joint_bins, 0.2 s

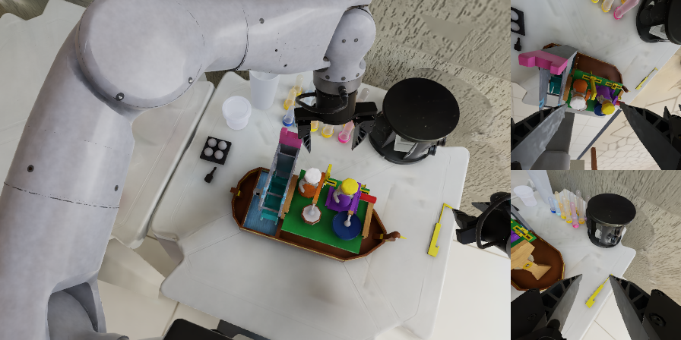R joints -3 -5 -26 -105 65 23 10, 440 -319 209, 56 27 -78, 58 -81 13, 40. L joints -17 -86 41 -59 133 34 71, 435 -25 284, -28 -18 -94, 37 -93 7, 81. Camera 100 12 897, 37 13 -92, 34 -94 0

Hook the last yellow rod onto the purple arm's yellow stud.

121 132 123 121 135 122 111 120 124 129 139 127 115 127 124 255
